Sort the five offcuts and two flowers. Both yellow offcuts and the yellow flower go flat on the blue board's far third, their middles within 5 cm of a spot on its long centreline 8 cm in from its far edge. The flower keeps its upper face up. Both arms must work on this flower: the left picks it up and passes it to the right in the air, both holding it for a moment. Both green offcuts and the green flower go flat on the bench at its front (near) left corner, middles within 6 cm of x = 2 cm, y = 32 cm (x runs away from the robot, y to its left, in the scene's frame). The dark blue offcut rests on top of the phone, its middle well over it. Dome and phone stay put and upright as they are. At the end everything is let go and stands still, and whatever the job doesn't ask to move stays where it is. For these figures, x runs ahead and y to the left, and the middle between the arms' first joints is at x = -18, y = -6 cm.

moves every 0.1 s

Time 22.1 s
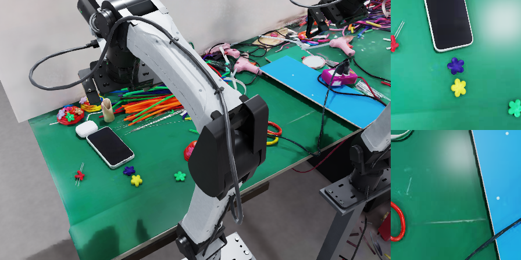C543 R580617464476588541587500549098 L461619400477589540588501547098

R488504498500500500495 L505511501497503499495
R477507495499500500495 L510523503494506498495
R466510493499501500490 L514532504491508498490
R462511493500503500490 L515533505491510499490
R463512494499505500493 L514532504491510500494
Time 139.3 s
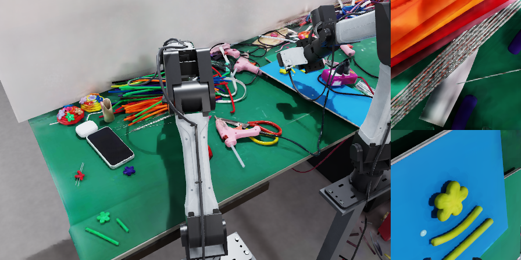C543 R579668504475576560471435571020 L490690463504599513598499481023

R495462505507497501500 L501514490495500500500
R495462504507497501500 L500514491496500500500
R495461505508497502500 L500513491496500500500
R495464505508497502500 L501514490495500500500
R495468506507497502500 L501514490495500500500
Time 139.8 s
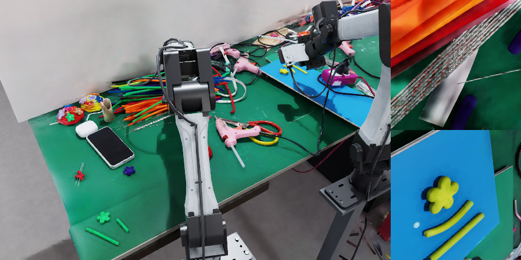C543 R579665503475576560471435570020 L490690463504599513598499481023

R495470506507497501500 L500513491496500500500
R495471506507497501500 L501514491496500500500
R495472506507497501500 L500514490495500500500
R495471506507497502500 L501514490495500500500
R495471506507497502500 L500514491496500500500
R495472506507497502500 L501514491496500500500
R495472506507497502500 L500513490495500500500
R495472505507497501500 L501514490495500500500
R495472505507497501500 L501514491496500500500
R494472506507497502500 L501514491496500500500
R494472506507497502500 L501514490495500500500
R495472505507497502500 L500514490495500500500
R494472505507497502500 L501514491496500500500
R494472505507497502500 L500513491496500500500
R494472505507497502500 L501514490495500500500
R495472505507497502500 L501514490495500500500
R494472505507497502500 L501514491496500500500
R495475505506498501500 L500513491496500500500
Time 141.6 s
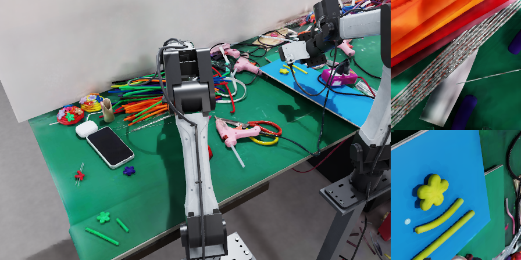C543 R579662504474574561471433569020 L490690463504599513598499481023

R496480505504498501500 L500513490495500500500
R496482504504498501500 L501514490495500500500
R496482504504498501500 L500514491496500500500
R496484503504498501500 L501513491496500500500
R496483504504498501500 L501514490495500500500
R496484503504498501500 L501514490495500500495
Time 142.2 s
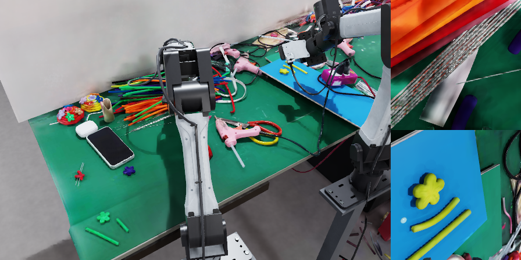C543 R579662504474574562471433568020 L490691463503599513598499481022

R496483504504498501500 L500514491496500500495
R496484503504498501500 L501513491496500500490
R496483503504498501500 L501513490495500499491
R496484503504498501500 L501514490495500499493
R496483504504498501500 L502513491496500499495
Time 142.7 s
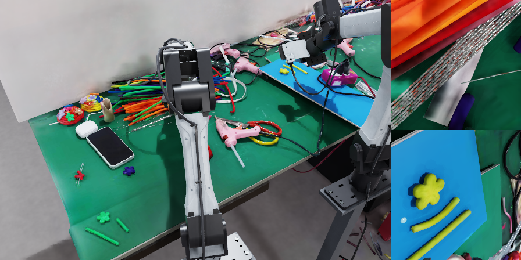C543 R579662504474574562471433568020 L490691463503599513598500481007

R496484503504498501500 L502513491496500499495
R496484503504498501500 L502513490496500499495
R496484503504498501500 L502513490496500499495
R496484503504498501500 L502514490495500499495
R496484503504498501500 L502513490495500499505
R496484504504498501500 L502513491496500499500
R497488502503498500500 L502513491496500499500
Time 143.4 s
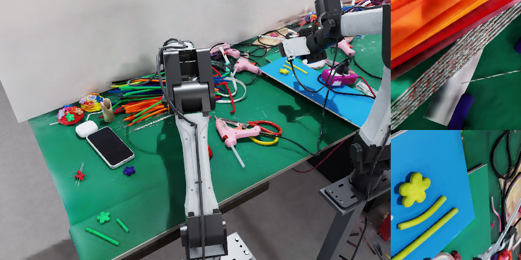C543 R578658505472572564471431566020 L490691463502599513598500481006

R498495500 L502514490495500499500
L502513490495500499500
L502513491496500499500
L502513491496500499500
L502513490496500499500
L502513490495500499500
L502514490495500499500
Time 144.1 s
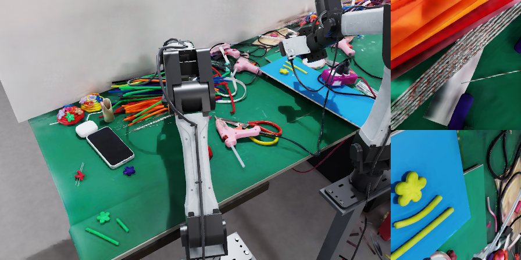C543 R578658505472572564470430565020 L490691463502599513598500481006

L502513491496500499500
L502513491496500499500
L502513490496500499500
L502513490495500499500
L502514490495500499500
L502513491496500499500
L502513491496500499500
L502513490496500499500
L502513490496500499500
L502513490495500499500
L502513490495500499500
L502513490496500499500
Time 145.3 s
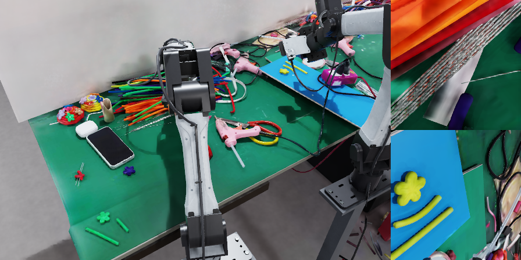C543 R578658505472572564470430565020 L490691463502599513598500481006

L502513491496500499500
L502513490495500499500
L502513490495500499500
L501503496499500499500
L501493501502500500500
L500480503503500500500
L500467505504500500500
L495448502504500500500
L490435499505500500500
L480439492505500500500
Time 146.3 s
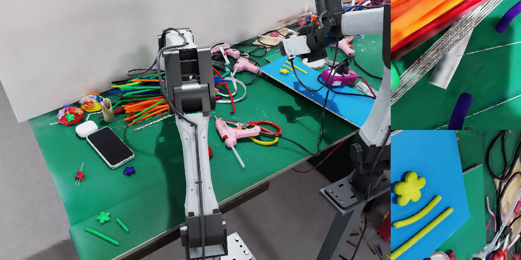C543 R578658505472572564470430565020 L490682462503599510598499481006

L471448488506501500500
L465458482505501500500
L463472478504501500500
L465481475503502500500
L466489470502503499500
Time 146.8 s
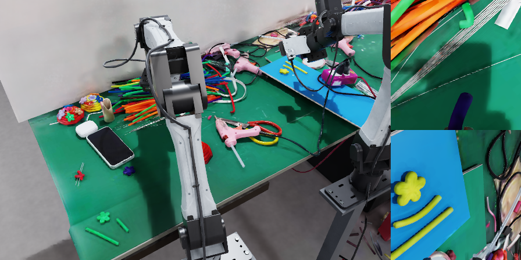C543 R578658505472572564470430565020 L475670456502599514599500484006

L465495470501503499500
L465497469501503499500
L467496470502504499500
L467495470502504499500
L467494470502504500500
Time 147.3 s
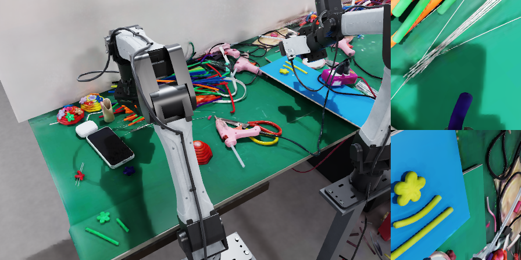C543 R578658505472572564470430565020 L460672445503599513599499484006

L467495470502504500500
L468496470502504500500
L468496470502504499500
L468497471502504499500
L470502472502504499500
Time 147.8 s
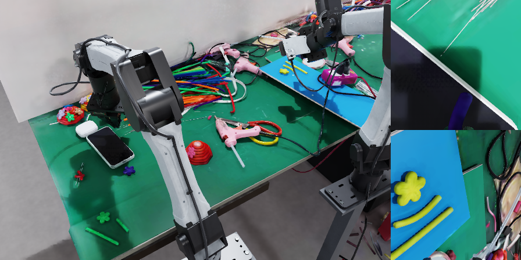C543 R578658505472572564470430565020 L446673435503599513599499485006

L474508473502504499500
L480511478501504499500
L491516485501504499500
L499519493501504498500
L505522494500503497500
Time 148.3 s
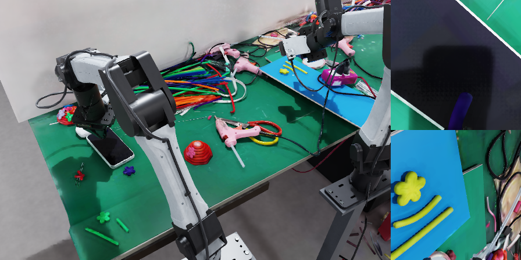C543 R578658505472572564470430565020 L436678430501599515598501483006

L505520495500502497500
L505516494499501497500
L505516494498501496500
L505517495499501496500
L505519495499501496500
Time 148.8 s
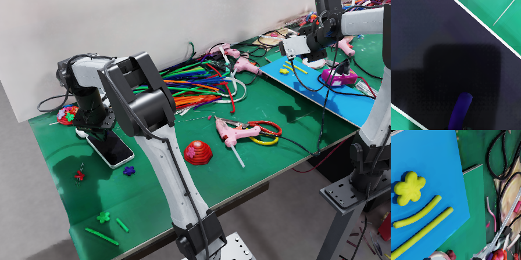C543 R578658505472572564470430565020 L436681430501599516598502482006

L507520494498501496500
L507520494498501496500
L507519495498501496500
L506517494498501496500
L506514494498501496500
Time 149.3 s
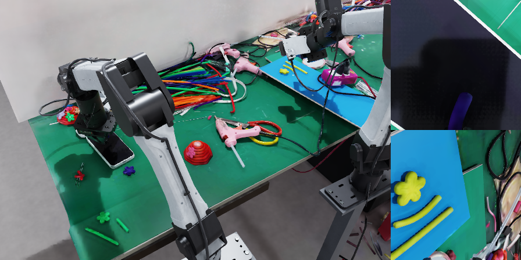C543 R578658505472572564470430565020 L436684430501599516598502482006

L506512494498501497500
L506511494498501497500
L506511493498501497500
L506511493498501497500
L506511493498501497500
L505510493498501497500
L505510493499501497500
L505510493499501497500
L506510493498501497500
L506509494498501497500
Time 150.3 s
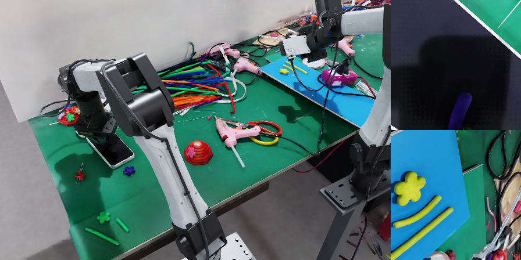C543 R578658505472572564470430565020 L436685430501599515598502482006

L506508494499501497500
L505508494499501497500
L505509494498501497500
L506509494498501497500
L505509494499501497500
L505508494499501497500
L505508494499501497500
L506509494498501497500
L506508494498501497500
L506509494498501497500
L505509494499501497500
L505508493499501497500
L505509493498501497500
L507511493498501496500
L507513492497501496500
L508516490496501495500
L509518489496501495500
L509516489496501495518
L508514490497501495518
L507512492497501496510
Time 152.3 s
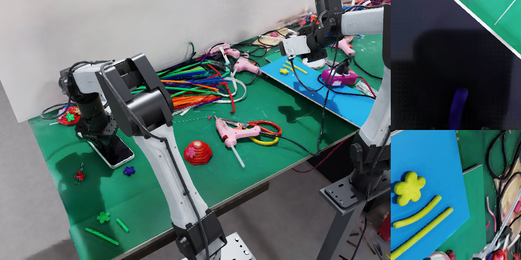C543 R578658505472572564470430565020 L437686429502599514598500482023

L508512492497501496500
L507511492497501496500
L507511492498501496500
L507510492498501496500
L507510492498501496500
L505504495499501498500
L503497498501501499500
L500489500502501500500
L498480502504501501500
L498466502504501501500
L499455502504501501500
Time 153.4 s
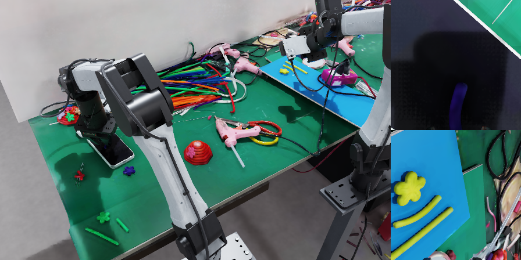C543 R578658505472572564470430565020 L437684429503599513598499482023

L502449495505501502500
L504447489506501503500
L503459490505501502500
L500473494504501502500
L499486496503501501500
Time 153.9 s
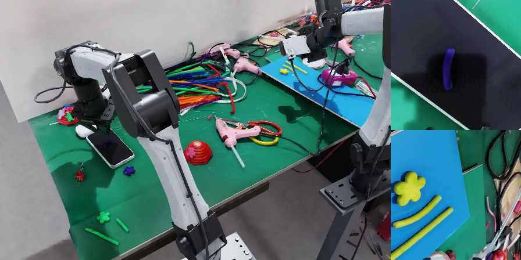C543 R578658505472572564470430565020 L438672427502599515598501482023

L500489496
L500489496
L500489496
L500489496
L500489496
L500489496
L500489496
L500489496
L500490497
L501493498
L502498499
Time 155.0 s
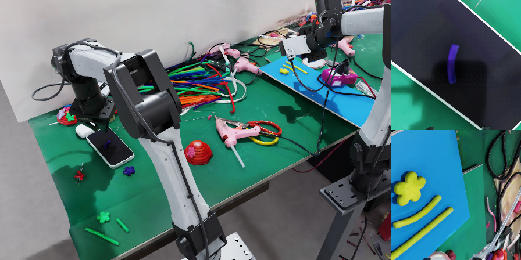C543 R578658505472572564470430565020 L438669427500599517598503482023

L502501498
L502501498
L502501498
L502501498
L502501498
L502501498
L501501498
L501502498
L501503499
L501503499
L501503499
L501503499
L501503499
L501503499
L501503499
L501503499
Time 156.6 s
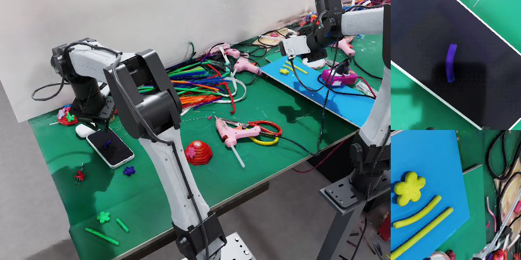C543 R578658505472572564470430565020 L438669427501598518598502481023

L501502499
hold
hold
hold
hold
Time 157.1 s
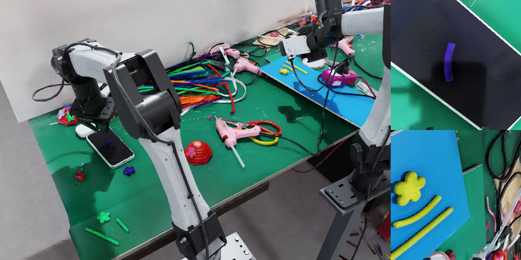C543 R578658505472572564470430565020 L438669426501598517598502481023

done
